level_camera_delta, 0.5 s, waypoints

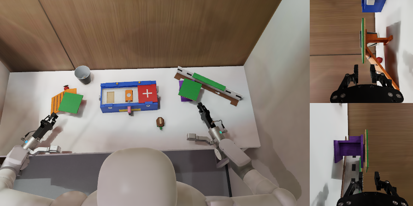R 248 1137 522, -40 0 92, 0 -100 0, 24. L -497 1144 466, 51 0 86, 0 100 0, 24. Camera 1228, 1 90 43, 100 -1 0

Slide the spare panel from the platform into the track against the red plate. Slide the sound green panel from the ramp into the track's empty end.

R479502545500499501499 L520502537500499501499
